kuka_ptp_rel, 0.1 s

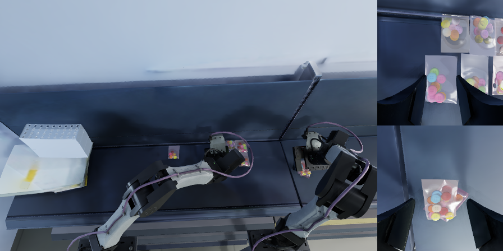R joints -38 100 55 -25 -15 -37, 280 -501 24, 42 0 -91, 2 -100 1, 81. L joints -62 134 95 -16 -40 -54, 331 -130 23, 78 -9 -62, 1 -99 16, 46. Camera -89 15 914, 57 -2 -82, -5 -100 -1

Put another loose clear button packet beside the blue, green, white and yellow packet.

R: GRIP(81.3)
L: PTP_REL {A1 0.02, A2 -0.01, A3 -0.01, A4 0.06, A5 0.02, A6 0.00}
L: GRIP(34.1)
